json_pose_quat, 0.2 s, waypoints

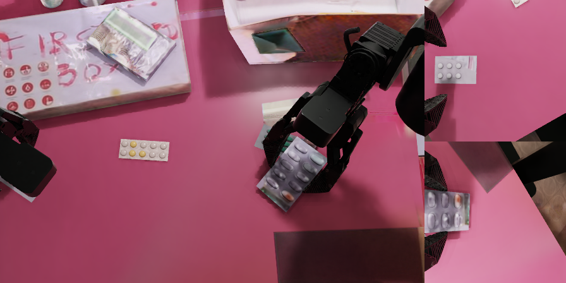R 383 -115 15, -43 33 -84, 61 79 0, 60. L 377 300 46, 0 1 -100, -86 52 0, 69. Camera 156 -7 856, 32 1 -95, 3 -100 0
{"right": {"position": [0.383, -0.115, 0.015], "rotation": [0.265, -0.309, -0.909, -0.090], "gripper": 0.060}, "left": {"position": [0.377, 0.300, 0.046], "rotation": [0.002, -0.491, 0.871, 0.003], "gripper": 0.069}}

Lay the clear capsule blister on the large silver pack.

{"right": {"position": [0.385, -0.116, 0.040], "rotation": [0.264, -0.309, -0.909, -0.090], "gripper": 0.053}, "left": {"position": [0.376, 0.300, 0.046], "gripper": 0.068}}
